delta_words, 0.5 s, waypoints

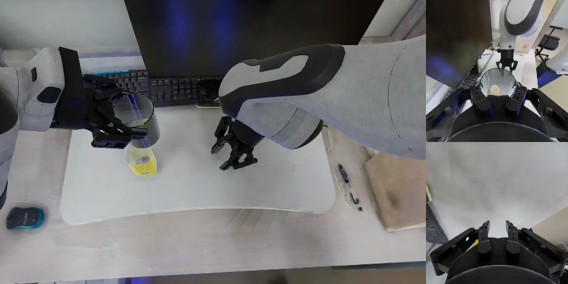R 27 682 273, -49 84 -22, 46 4 -89, 40. L -141 485 279, 71 65 25, 33 -1 -94, 73. Camera 803, 1 91 42, 100 -1 0

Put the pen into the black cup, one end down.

R right 148 up 16 near 5 tipaway 8 ccw 36 tipright 5 open 1 L right 150 down 2 near 26 tipaway 1 ccw 1 tipright 1 close 35
